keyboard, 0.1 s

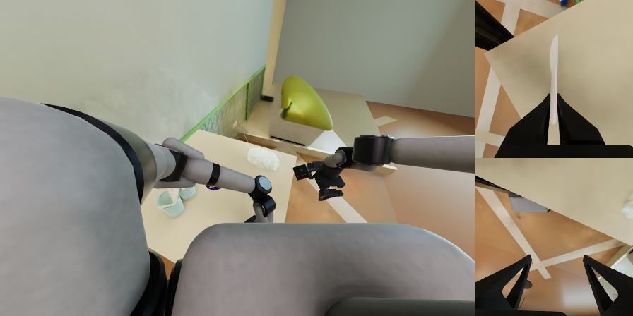R 297 452 283, -1 100 -2, -1 2 100, 90. L 54 608 136, -29 93 -24, -65 -1 76, 11. Base. Camera 682, 1 72 69, 100 -1 0

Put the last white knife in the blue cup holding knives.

L> a9 r18 w9 i3 q4 x4
